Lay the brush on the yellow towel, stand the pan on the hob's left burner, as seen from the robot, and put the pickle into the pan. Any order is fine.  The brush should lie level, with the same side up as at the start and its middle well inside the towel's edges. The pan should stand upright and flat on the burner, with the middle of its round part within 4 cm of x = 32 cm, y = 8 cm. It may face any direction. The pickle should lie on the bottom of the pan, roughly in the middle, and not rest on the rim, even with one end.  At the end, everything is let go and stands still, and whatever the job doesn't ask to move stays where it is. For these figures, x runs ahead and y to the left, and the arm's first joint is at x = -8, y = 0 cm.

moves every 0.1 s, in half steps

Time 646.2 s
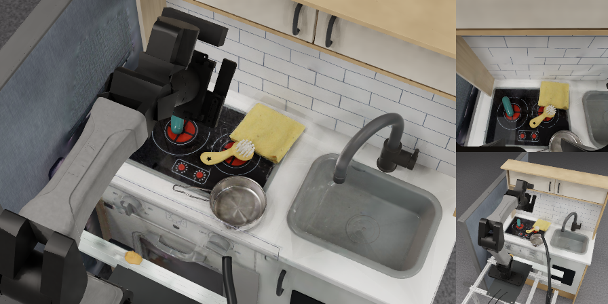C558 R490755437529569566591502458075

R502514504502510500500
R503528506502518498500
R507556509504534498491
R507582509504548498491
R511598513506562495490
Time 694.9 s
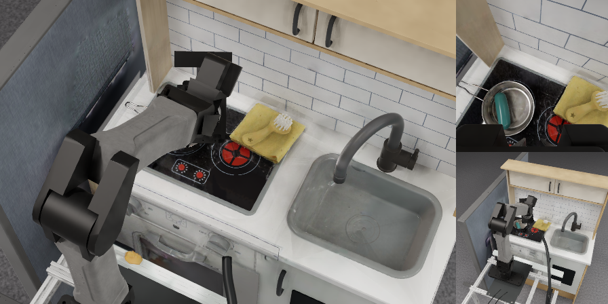C558 R492792446500579562600501498019

R496474500506496499500
R498474502506496499500
R498474504506498499500
R500476504506498499500
R500484504
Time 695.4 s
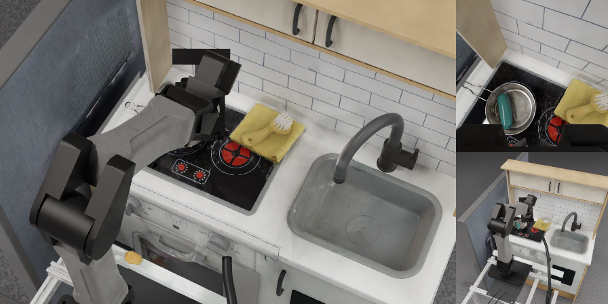C558 R492789447499577564600501500019

R500494502
hold
hold
hold
hold
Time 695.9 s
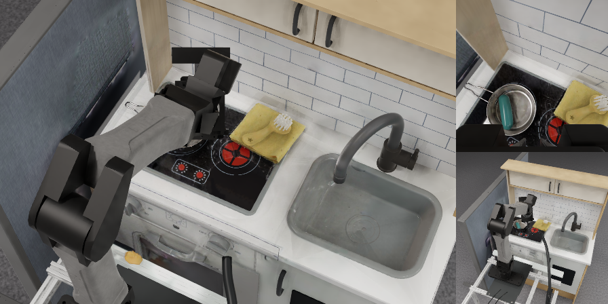C558 R492788447499577564600501500019

hold
hold
hold
hold
hold
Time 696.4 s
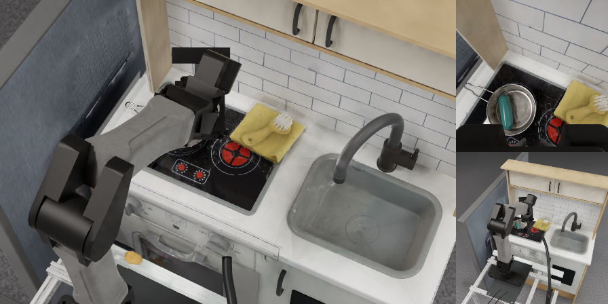C558 R492788447499577564600501500019

hold
hold
hold
hold
hold
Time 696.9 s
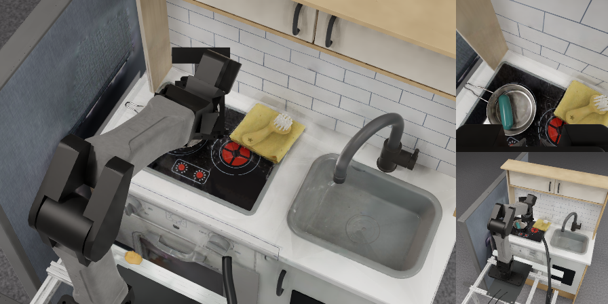C558 R492788447499577564600501500019

done
